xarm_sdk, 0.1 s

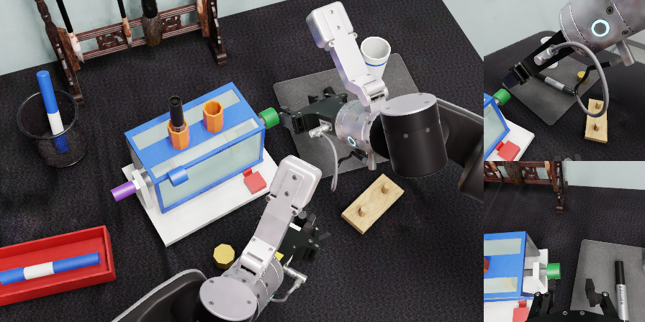R 555 -165 113, 71 19 -68, 20 -98 -7, 39. L 404 -113 77, 55 -61 -57, -74 -67 0, 17. Camera 119 59 840, 46 -14 -88, -29 -96 0
right.set_servo_cartesian([555.1, -164.9, 113.5, -174.4, -46.7, 7.4])
right.set_gripper_position(490)
left.set_servo_cartesian([404.3, -113.0, 76.7, -179.9, -55.1, -48.1])
left.set_gripper_position(214)

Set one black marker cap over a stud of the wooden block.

right.set_servo_cartesian([579.5, -209.7, 98.8, -177.2, -33.5, 6.7])
right.set_gripper_position(504)
left.set_servo_cartesian([396.9, -171.8, 74.6, -180.3, -55.1, -48.0])
left.set_gripper_position(0)
